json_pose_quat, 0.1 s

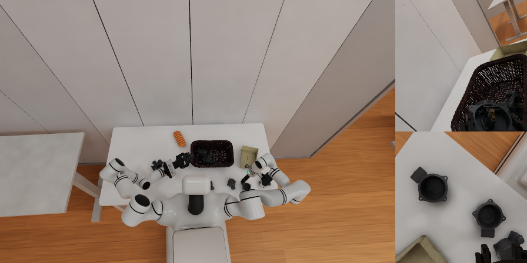R 237 -332 102, 4 10 -99, -63 78 5, 41. L 367 34 180, 57 -74 -35, -78 -34 -53, 54. Camera -190 -2 1444, 51 -3 -86, -5 -100 0
{"right": {"position": [0.237, -0.332, 0.102], "rotation": [0.037, -0.331, 0.942, 0.038], "gripper": 0.041}, "left": {"position": [0.367, 0.034, 0.180], "rotation": [0.089, 0.595, -0.568, 0.561], "gripper": 0.054}}

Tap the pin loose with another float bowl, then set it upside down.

{"right": {"position": [0.238, -0.331, 0.084], "rotation": [0.017, -0.319, 0.947, 0.020], "gripper": 0.039}, "left": {"position": [0.366, 0.030, 0.178], "rotation": [0.104, 0.629, -0.540, 0.549], "gripper": 0.013}}
